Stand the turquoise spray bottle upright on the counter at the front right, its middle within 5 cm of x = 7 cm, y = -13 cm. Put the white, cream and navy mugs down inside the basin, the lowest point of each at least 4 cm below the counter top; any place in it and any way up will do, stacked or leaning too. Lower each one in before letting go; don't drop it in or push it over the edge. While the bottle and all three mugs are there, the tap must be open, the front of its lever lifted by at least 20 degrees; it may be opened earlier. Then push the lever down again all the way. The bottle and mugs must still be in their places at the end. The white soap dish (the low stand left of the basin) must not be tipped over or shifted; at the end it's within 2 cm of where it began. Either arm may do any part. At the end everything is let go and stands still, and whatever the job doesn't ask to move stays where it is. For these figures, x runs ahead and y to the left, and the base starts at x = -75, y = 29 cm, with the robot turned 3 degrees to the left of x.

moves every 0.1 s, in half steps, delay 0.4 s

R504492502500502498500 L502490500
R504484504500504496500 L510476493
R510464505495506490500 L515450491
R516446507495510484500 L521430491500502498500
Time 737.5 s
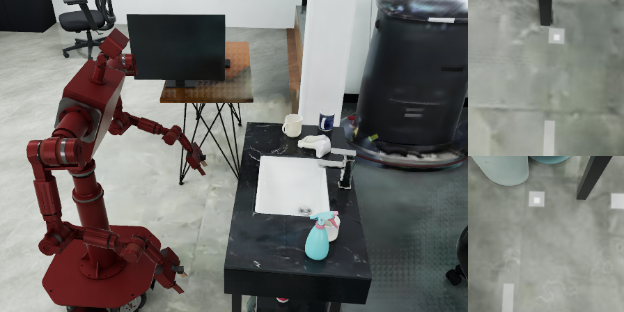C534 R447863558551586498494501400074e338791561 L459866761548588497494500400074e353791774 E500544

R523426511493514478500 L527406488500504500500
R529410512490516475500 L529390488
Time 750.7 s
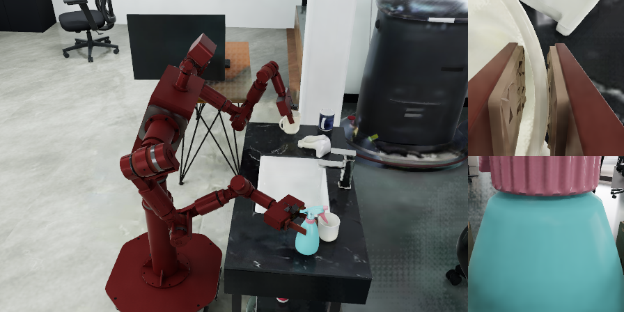C534 R563761535572500430430499428057e445789575 L569765717537593492478500403008e513760738 E500544

R406500504500516500490 L466504369500506504493
R406500504500516500490e450500499 L470504366500506502493
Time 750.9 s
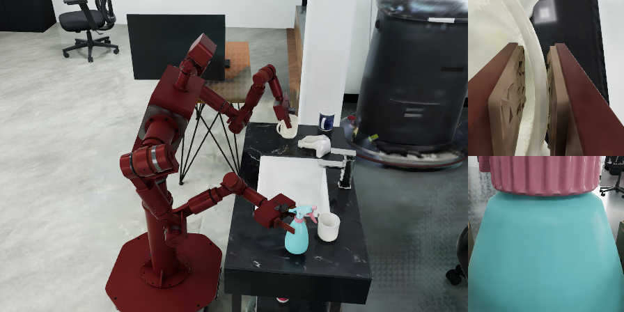C534 R553762535568500427427500432057e439790576 L564764705536593491476500403008e512760731 E500544

R422508504500514500490e461502490 L472506366502506502493e501462450
R438514500500512500490 L474508366502506502493e526442477
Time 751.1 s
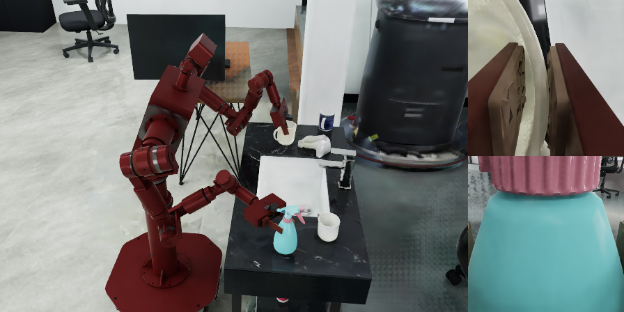C534 R543761535564500423423499436057e433790577 L560765692534594492475501403008e511758725 E500544

R462518502500506500490 L477524376502506502493
R480524502 L478542382502506502493
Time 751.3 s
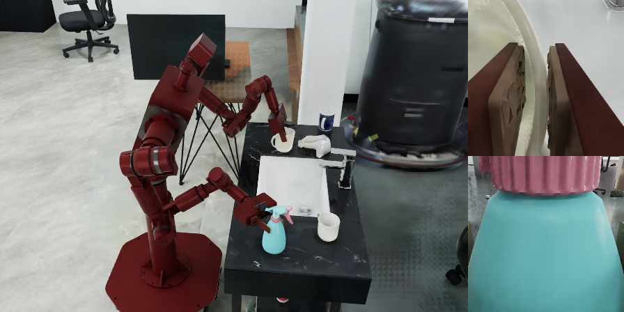C534 R533761536559500419419500441057e427790578 L556766678533594491473501404008e510756717 E500544

R490522501 L480574404
R496522500e498504480 L482598425
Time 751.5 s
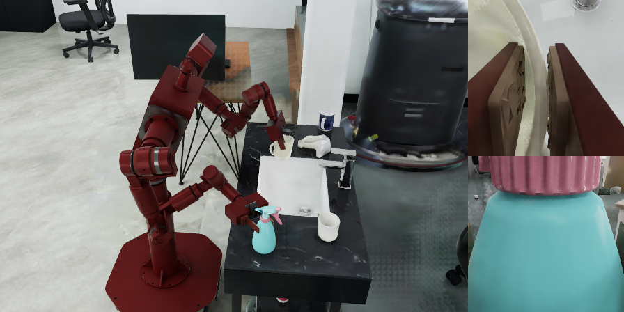C534 R525762536555500416416500445057e423790577 L553767663532594491472501404008e510752711 E500544

R498512500e504506481 L485618451
L489626473
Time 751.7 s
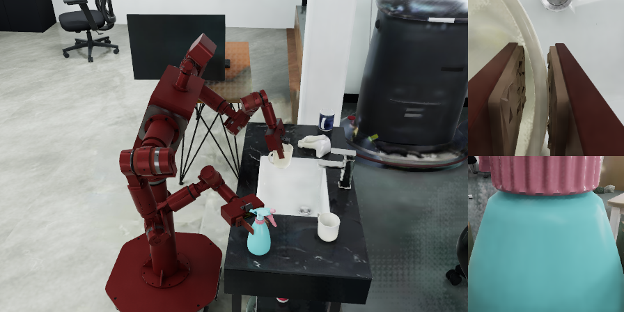C534 R522764536553500415415501447057e420790577 L551770650531595492470501405008e513746710 E500544

L490612483e485532510
L493594487e493516509
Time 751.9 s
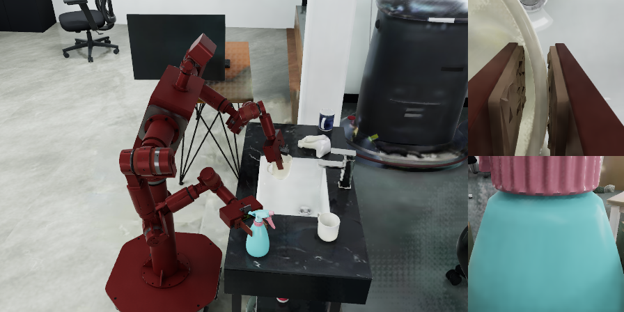C534 R521767536553500415415500447057e419790576 L549779640531595491469501405008e513743708 E500544

L497566494
L498546498
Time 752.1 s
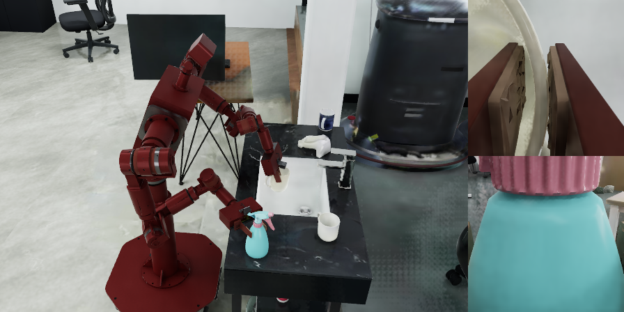C534 R521768536553500415415500447057e419791574 L548791635531595491469501405008e511746707 E500544

L498532500
L500526500e507496507
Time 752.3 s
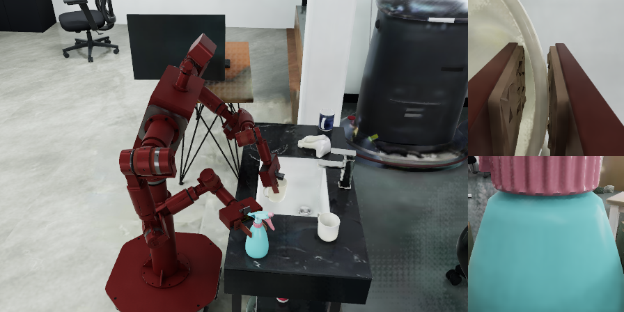C534 R521768536553500415415500447057e419791574 L546803633531595491469501405008e509749708 E500544

L500516500e511492507
L504502502
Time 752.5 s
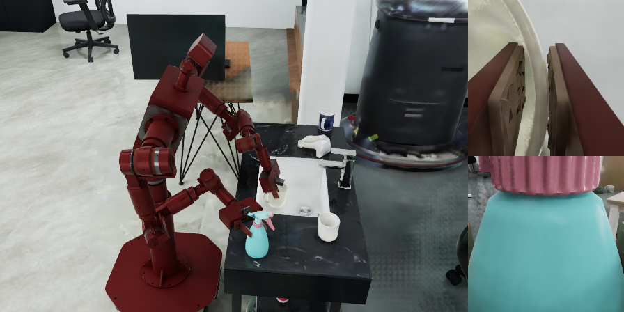C534 R521768536553500415415500447057e419791574 L546809633531595491469501405008e508751708 E500544

hold
hold
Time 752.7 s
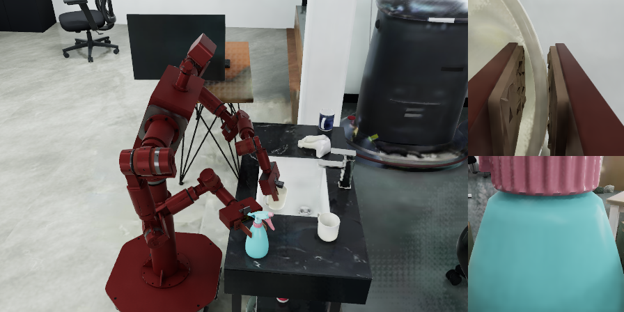C534 R521768536553500415415500447057e419791574 L546813633530595491469501405008e508751708 E500544

hold
R500500500500500500518 L500500500500500500523
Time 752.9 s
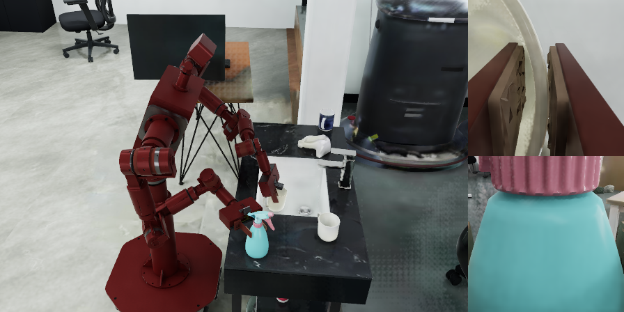C534 R521768536553500415415500447057e419791574 L546814633531595491469502405008e508751709 E500544

R500500500500500500518 L500500500500500500523
R500500500500500500510 L500500500500500500508
hold
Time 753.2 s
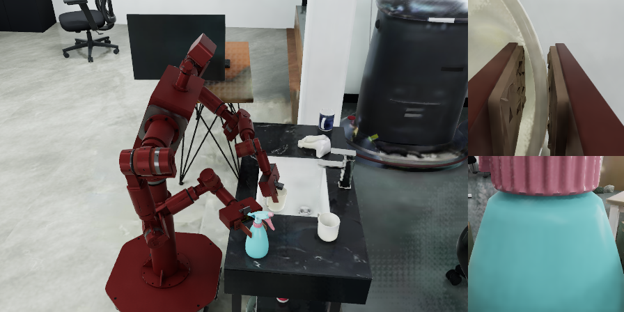C534 R521768536553500415415500447057e419791574 L546814633531595491469502405008e509751709 E500544

hold
hold
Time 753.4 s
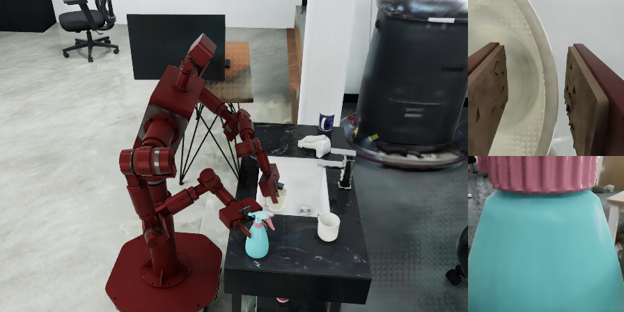C534 R521768536553500415415500447070e419791574 L546814633531595491469502405026e509751709 E500544

R498500502 L498488500
R495500507 L498476500
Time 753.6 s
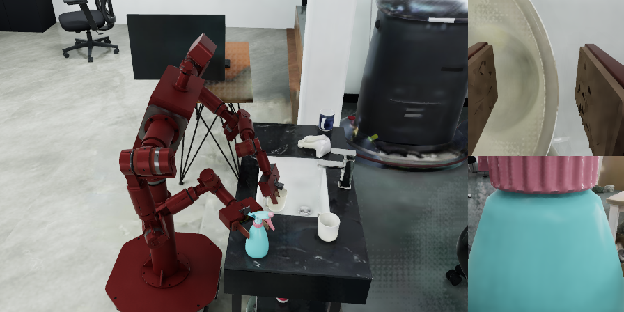C534 R521768536553500415415500447075e419791574 L546814633531595491469502405030e509751709 E500544

R490500517 L498448502
R485500528 L497424506e531458509
R478500539 L513406527498500496500e545452529
R473500545 L529396549497500494500
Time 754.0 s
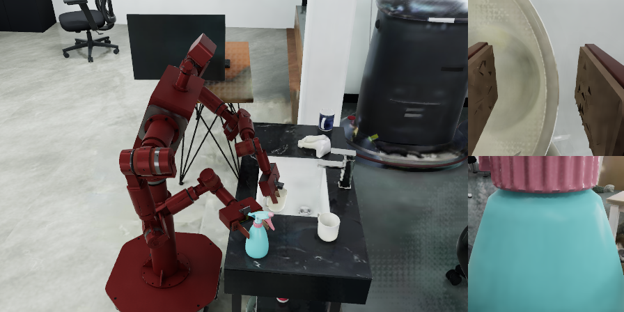C534 R521768537553500415415500447075e419791574 L546813633531595492469502405030e509750709 E500544

R477500547e497498510 L539400566497500494504
R483500548e507500507 L544408576499500492500
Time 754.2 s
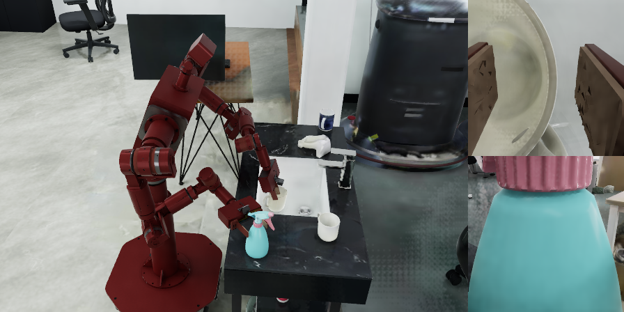C534 R519768539553500415415500447075e418791575 L546806633531595491469501405030e511747709 E500544

R503498548500494502500 L548420587499498492500
R517500546502488502500 L548428593497498492500
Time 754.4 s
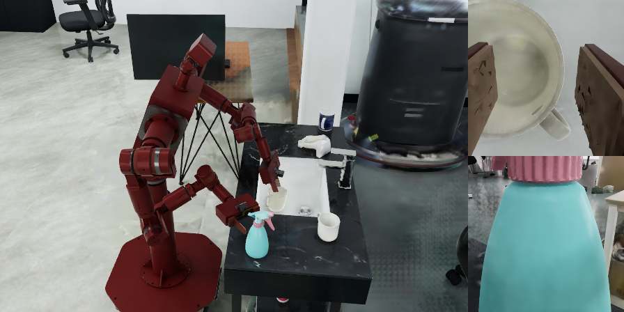C534 R517768543553500415415500447075e416790577 L547796637532594491469501405030e516743713 E500544

R533500547502484502500 L551444603497498492505
R545500549502484502500e534506496 L552454609497498492505
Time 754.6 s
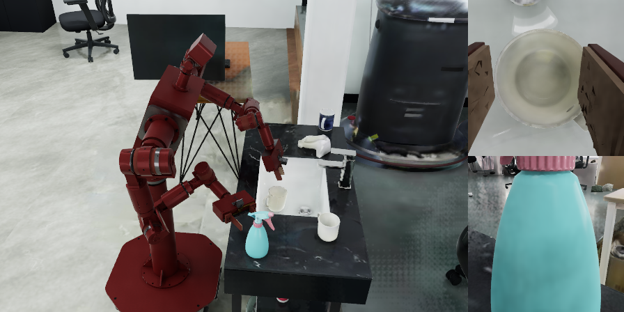C534 R514768548553500415415500447075e415790578 L551785644534593490468501405033e520739719 E500544

R557498546504482502494e547508489 L552464613497498494500
R567496541504478502494 L553472615497498494500
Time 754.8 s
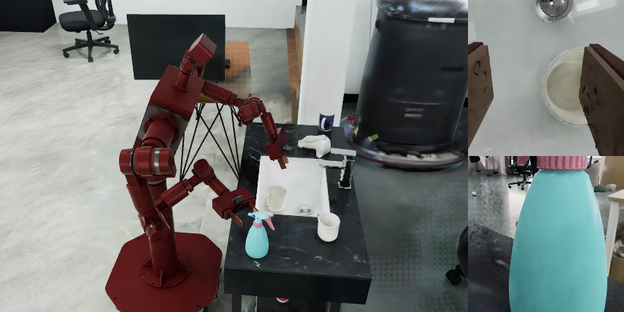C534 R515768553555501417417500445075e416789579 L556777653537592489469501405033e524737727 E500544

R574496530507478507500 L553476615497498492505
R576496518512478515500 L553476615497498492505
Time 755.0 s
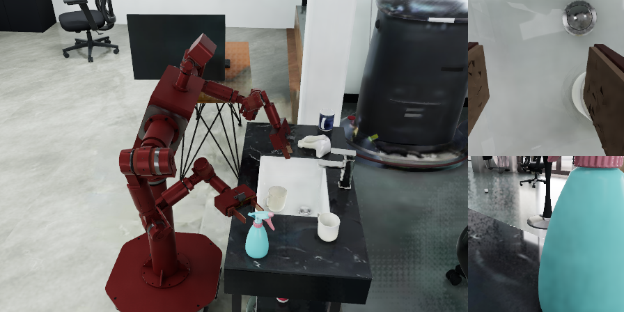C534 R519768558560502420420500440075e418790580 L562772664539591488469501405038e526736736 E500544

R579492506514478515495e557502490 L551476615497496494500
R578492496513478513495e568502477 L551476615497496494500e478506581
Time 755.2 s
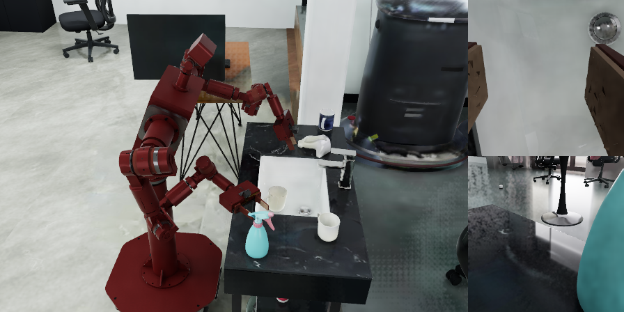C534 R525768563566504425425500434070e423790579 L567768676542590488469501405038e527736747 E500544

R577490488513480513500 L550474613497498494500e474506575
R577488484513480513500 L551476615497498494500
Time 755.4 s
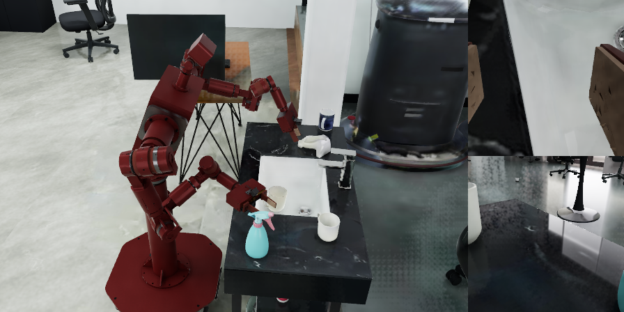C534 R533768565572509431431498428069e427790579 L573765688545589487470501405042e526736758 E500544

R576486480514482515495 L555478615497498492507
R574484476514482519495e592482474 L556480613497496492507
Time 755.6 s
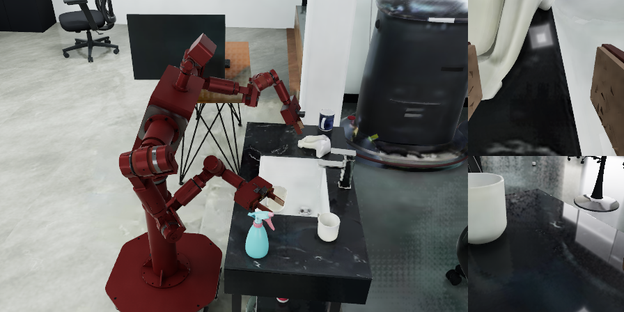C534 R542768566576517438437498422066e433790579 L578762700546588486470501405043e525736767 E500544

R568482475514484521500e600474473 L560488612497496494500
R563480473512488521500 L564494610497498494500
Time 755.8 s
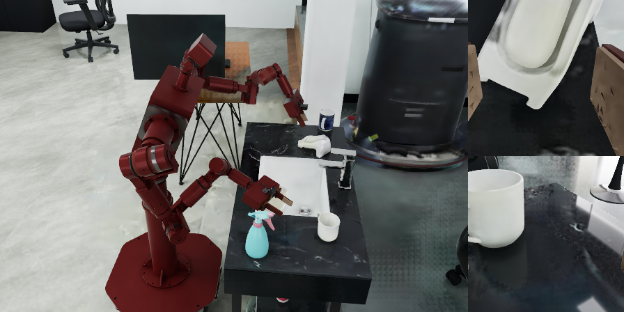C534 R550767564580524445443498418065e440790577 L584759712549586486470501405043e522736775 E500544

R554482474510490519500 L570500605497498492500
R546484477510492515500 L573506603497498492500e486504520
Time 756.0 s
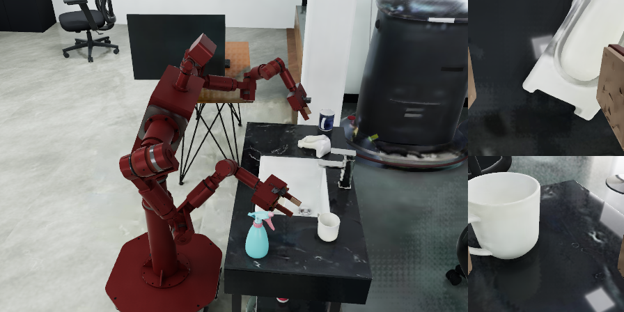C534 R558765562582531452449499414061e448788575 L589757724551585485471501404049e519735783 E500544

R536486480507494513500 L565510586497498494506e495504507
R529488485507494511500 L556510568498496496506
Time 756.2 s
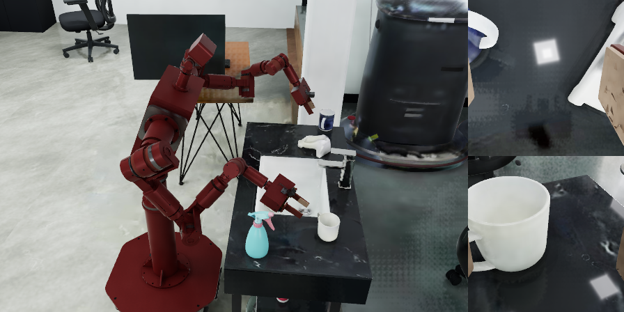C534 R565764559581540457454498411061e458785572 L596756735553583485471501404049e516735789 E500544

R517492490505496506500 L537506544
R509496493502498504500 L523502528
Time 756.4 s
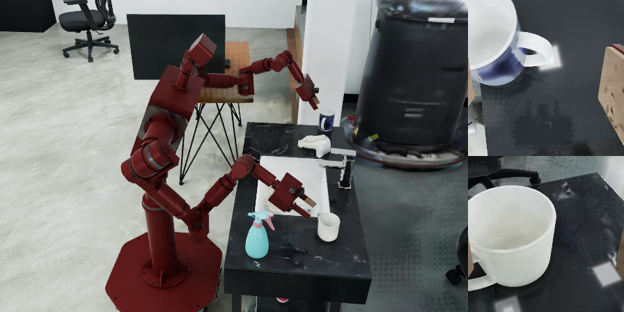C534 R570762556580547462458498409061e467782571 L604756747556582484471501404049e514734792 E500544

R504498496 L509502513
R502498498
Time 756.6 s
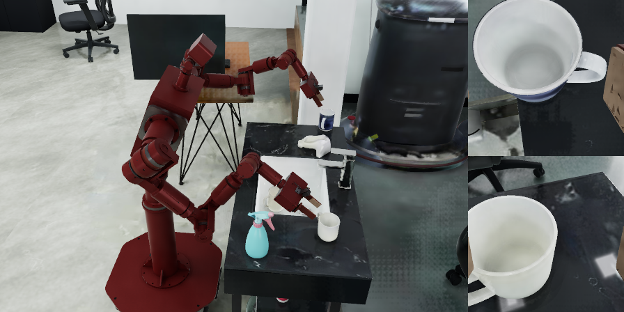C534 R574761555578552465460499408061e472779570 L610758755557581484472501404054e513735793 E500544

hold
hold
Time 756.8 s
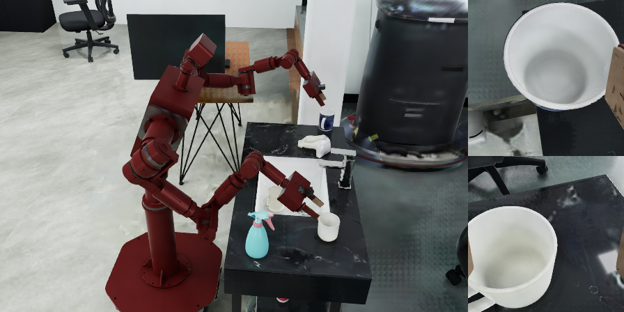C534 R575760554577554467461500408061e475777570 L614759760557580484473501404055e513734793 E500544

hold
R508506497500500500492 L508506499
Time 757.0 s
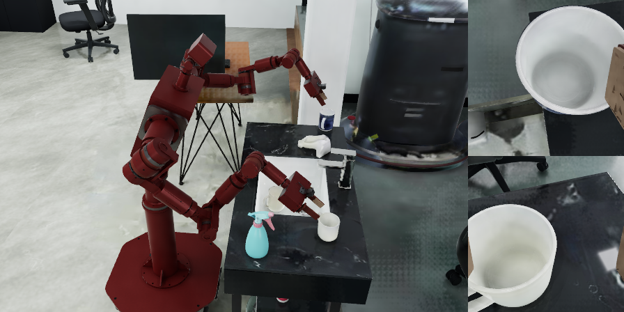C534 R576760553577555467461499408061e476777570 L614759761557580484473501404055e513734793 E500544

R515512492500500502492 L516512500
R533526484503500508486 L528526501500500504484
R546536477505500512488 L536538500501500506484
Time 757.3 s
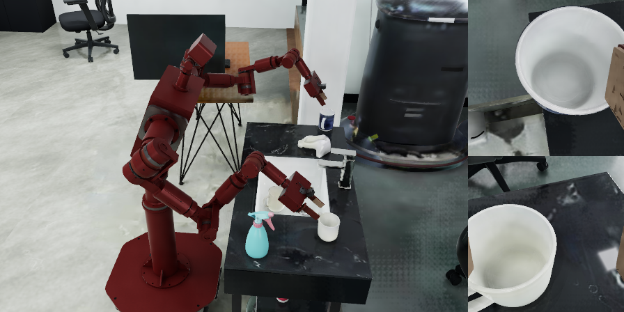C534 R576760553577555467461499408061e476777569 L614759761557580484473501404055e513734793 E500544

R536538482505500510490 L530540497500500504490
R525538487505500508493 L520540496500500504494
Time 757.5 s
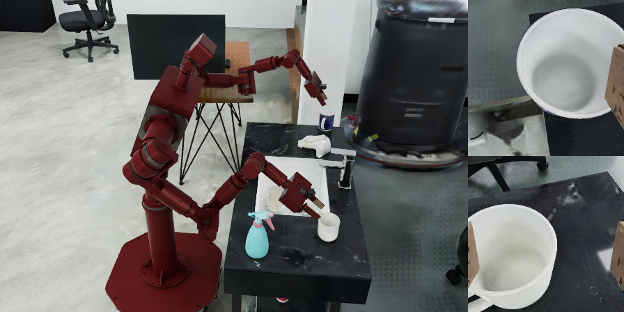C534 R577761553577555467461499408055e476776569 L615759761557580484473500404055e514734793 E500544

R517544492503500508494e501496508 L512542499502500504494
R512546495503500508495e497500512 L508544497502500504495
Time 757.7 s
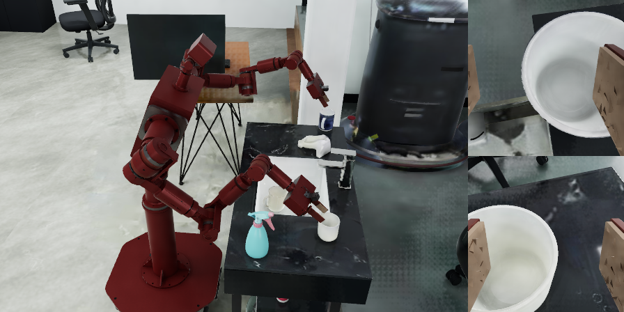C534 R581765551575558468461499408044e478775568 L619763761556581484473500404043e515734790 E500544

R506536499503500508500 L504536498
R504526498 L502526498
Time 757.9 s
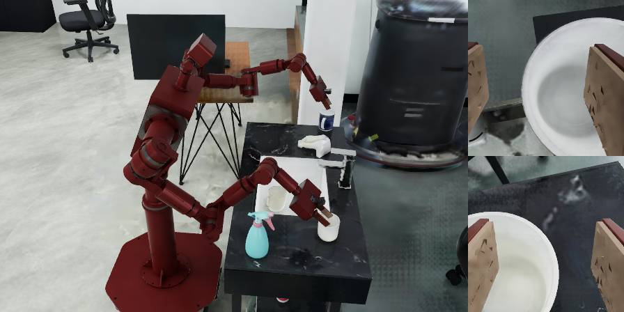C534 R584769549573561469462499408038e480774567 L622767761555582484473500404037e517734788 E500544

R502514500502500502467 L502514500500500502468
R500504500502500502467 L500506500500500502468
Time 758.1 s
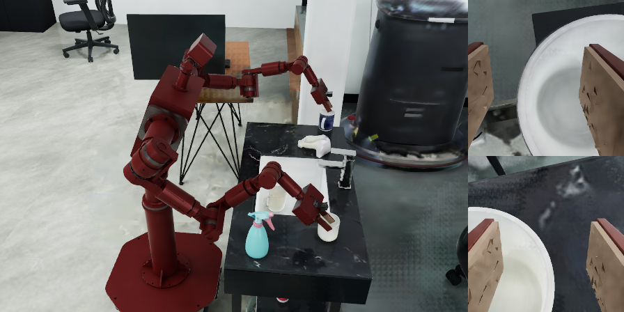C534 R586773548571564470461499408034e480774567 L623771760554583485473500404033e518734786 E500544

R500500500500500500490 L500500500500500500490
R500500500500500500490 L500500500500500500491
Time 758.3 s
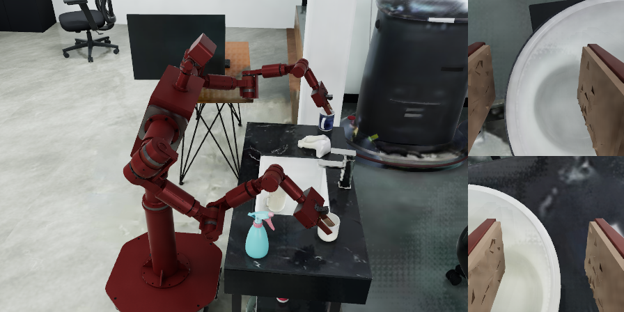C534 R587777548569565470461499408033e480774568 L623774760553583485473500404032e518735785 E500544

R500500500500500500490 L500500500500500500491
R498492500 L498490500
